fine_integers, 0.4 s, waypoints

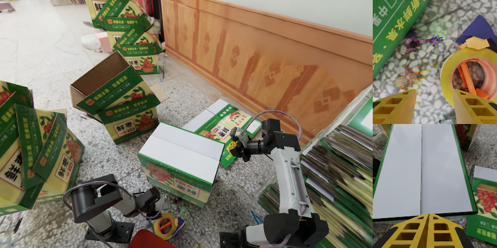R 314 -213 486, 28 73 -62, 93 -37 -2, 0. L 126 102 113, 13 -46 -88, -96 -28 1, 41. Camera -60 -41 1053, 66 4 -75, 8 -100 2
31375,-21346,48595,-20362,-13661,-9612,0,12599,10178,11252,22271,-16688,5628,4148

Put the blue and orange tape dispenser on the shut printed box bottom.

31387,-21348,48600,-20357,-13668,-9614,0,11343,8844,11778,20255,-18464,5344,4826
